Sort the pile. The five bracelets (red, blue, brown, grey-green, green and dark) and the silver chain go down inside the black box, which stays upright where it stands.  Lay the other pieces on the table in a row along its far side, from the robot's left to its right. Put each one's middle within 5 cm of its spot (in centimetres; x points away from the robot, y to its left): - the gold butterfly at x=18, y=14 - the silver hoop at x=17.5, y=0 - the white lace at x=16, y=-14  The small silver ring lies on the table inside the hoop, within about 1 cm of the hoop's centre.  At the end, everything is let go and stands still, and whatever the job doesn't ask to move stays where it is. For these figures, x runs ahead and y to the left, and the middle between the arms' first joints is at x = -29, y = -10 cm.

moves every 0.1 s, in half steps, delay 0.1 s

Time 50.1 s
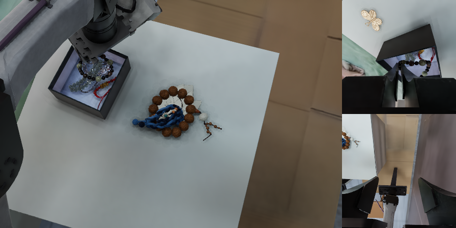C575 R574615263511589545597501474087 L463678321489599512558516420005

L494466499504504500495
L494468499
L496472498
L497482497
L497492497
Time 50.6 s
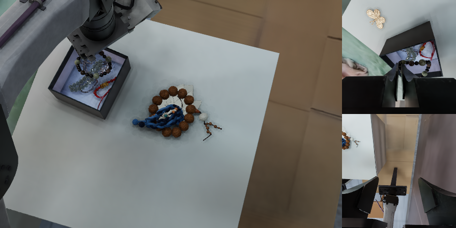C575 R574615263511589545597501474087 L462674321490598515556518419005

hold
hold
hold
hold
L499504502
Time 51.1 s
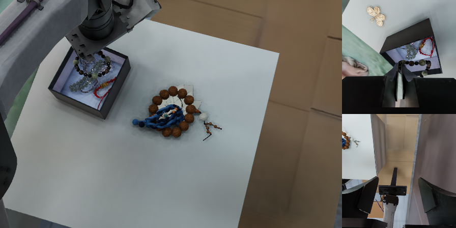C575 R574615263511589545597501474087 L462673321490598514556518419005

L499504502
L499504502
L500504500
L500504500
L500504500
L498518504506500496495
L498530510511500494495
L496544505511500494495
L498544506509500493495
L503532508509500495495
L504522506509500495495
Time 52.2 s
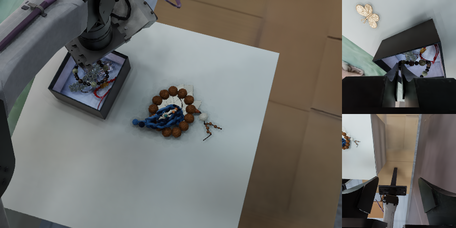C575 R574615263511589545597501474087 L460680320489599514557517419005

L505514504506500496495
L504512502506500496495
L505506504506500496495
L504504502504500495495
L504502502503500497514
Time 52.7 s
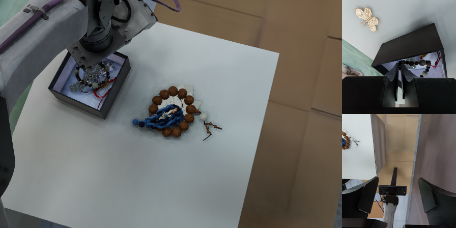C575 R574615263511589545597501474087 L461682320490598515557518420005

L504502502503500497509
L504502502503500497507
hold
L504498502
L504496502
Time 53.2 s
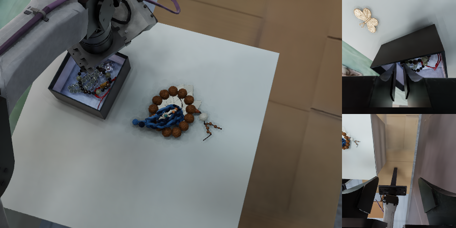C575 R574615263511589545597501474087 L461683320490598516557519420014

hold
hold
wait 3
L500486496
L500470496
L509438484496502494500
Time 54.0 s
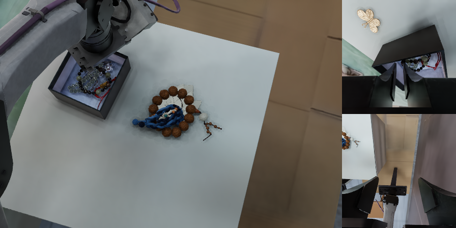C575 R574615263511589545597501474087 L461682321491598517557519420014

L520406474497506488500
L551400448497508481507
L575408417495510476507
L598436388491510475510
L611462373486506472506
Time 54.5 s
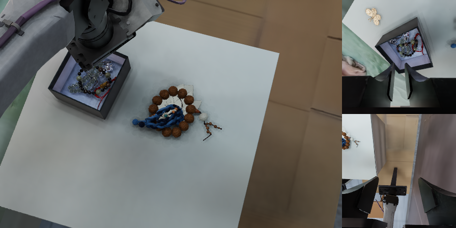C575 R574615263511589545597501474087 L467666315501598522555518419022

L609490373485504474509
L606500385487504475506
L589524414490506478508
L578538446492508477505
L548546475494504484500
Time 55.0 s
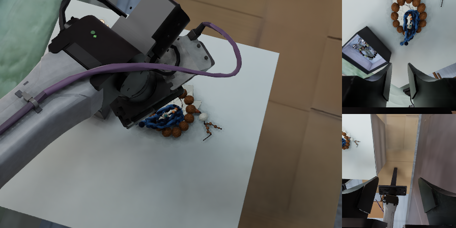C575 R574615263511589545597501474087 L487664293515598516548507413034

L528544490495500491500
L522526499498498495500
L519516502
L516512503
L513512499
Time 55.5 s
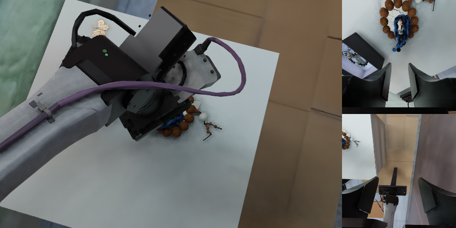C575 R574615263511589545597501474087 L489669291518597515548504412036

L512512498
L512512497
L511512496
L508512497
L505512498
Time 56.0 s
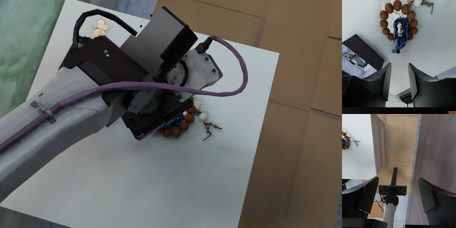C575 R574615263511589545597501474087 L491669291520597515549503413036

L503508499
hold
hold
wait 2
L508510508503504499500
L513520514503508497500
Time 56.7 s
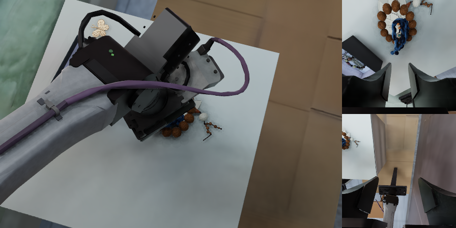C575 R574615263511589545597501474087 L491671291520597514549502413036

L519544517503510497500
L519560517503514497500
L514560513503512499500
L513550510503508499500
L511534509503506499500
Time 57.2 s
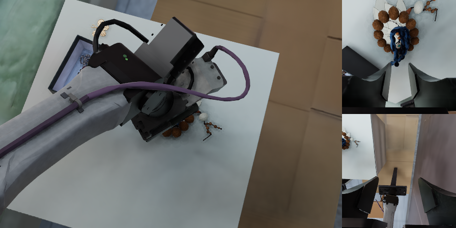C575 R574615263511589545597501474087 L493681292520597512546501411036

L507528505502506501500
L503518503
L500512500
L499504502
hold
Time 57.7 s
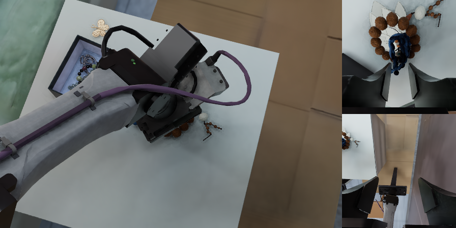C575 R574615263511589545597501474087 L494684292520597512545502411036

L497504501
L497502501
L497502501500504500495
L496502500500504500495
L496502498500502500492
L498502499500500500492
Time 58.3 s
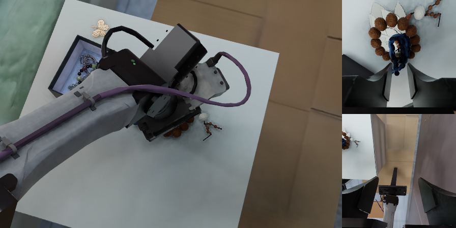C575 R574615263511589545597501474087 L494685292520597512544502410031

L499500502500500500492
L501498503500500500492
L501498503500500500492
L501498503500498500495
L501498503500498500495
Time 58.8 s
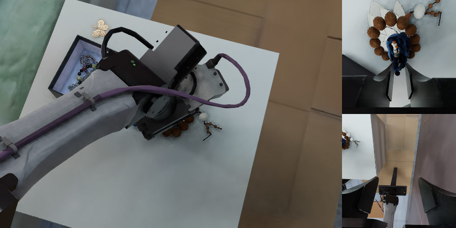C575 R574615263511589545597501474087 L494685292520597512543502410023

L502498501500498500506
hold
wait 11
L498486499
L496474498
L496448500500488500500
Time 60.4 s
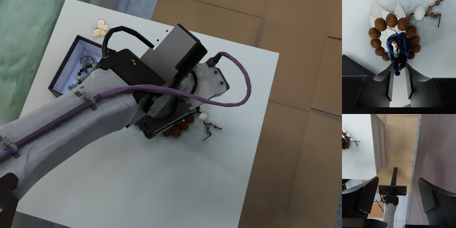C575 R574615263511589545597501474087 L495684293521597512544502410023

L491426496499478497500
L482412501502458496500
L471406503505442493500
L457412510508430492500
L446422518509422493500
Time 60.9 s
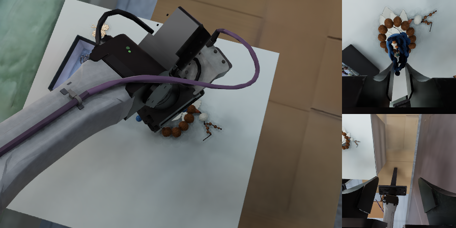C575 R574615263511589545597501474087 L496673294522596516559500419023

L435438529509416493500
L433448534511410494500
L426458540516412494500
L421464542518416494500
L410472546519420497500
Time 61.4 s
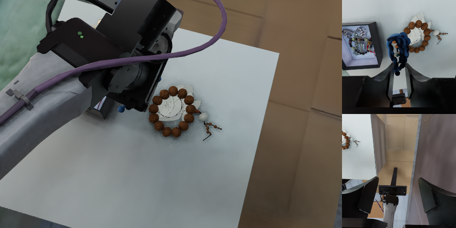C575 R574615263511589545597501474087 L486664301514594531593499463023

L401482549518420499500
L399494552518422499500
L404500552520424500500
L427508543522436501500
L449512533522446501500
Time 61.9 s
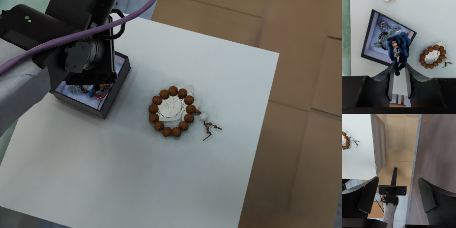C575 R574615263511589545597501474087 L470665310497592538600499509023

L470520515516468503500
L477524508512484503500
L481516505509492504500
L483504508510494502500
L484496511512494503500
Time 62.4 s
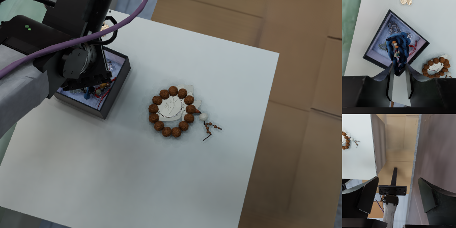C575 R574615263511589545597501474087 L468670311493592539598500519023

L483496508509494504500
L482496506509494504500
L482496506509496504500
L485494504507496503500
L489490506508498501500
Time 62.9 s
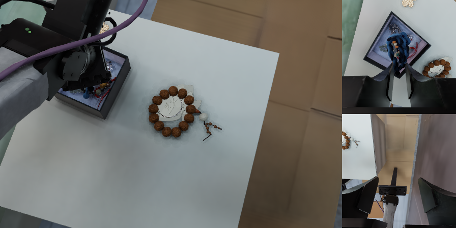C575 R574615263511589545597501474087 L467671311491591541598500521023

L496488505506498501500
L499494502
hold
hold
hold
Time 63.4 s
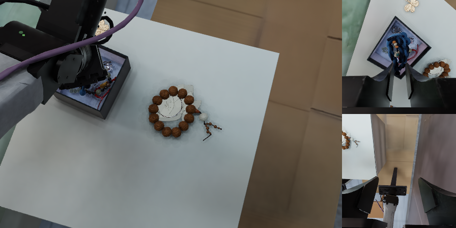C575 R574615263511589545597501474087 L466669312490589544598500522023

L503508503497504501500
L503516508499506502500
L505524509499508502500
L503532508497508503500
L502542505493510506500
L504546506493512506500
L504556506493512506500
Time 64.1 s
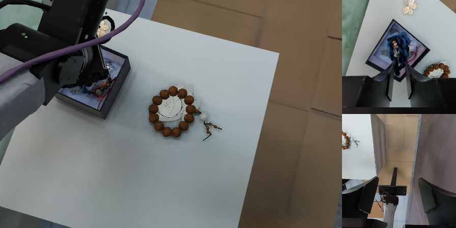C575 R574615263511589545597501474087 L467671314491589545598500520023

L504560506491510505500
L504556506491508505500
L503550503491508505500
L503538499492506503500
L501528498492506503500
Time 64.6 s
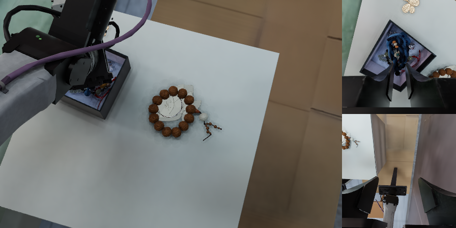C575 R574615263511589545597501474087 L467678314490589544598502518023

L502524496492506503500
L502524496492506503500
L502522496492506503514
L502522496492506503509
L502518496495504502505
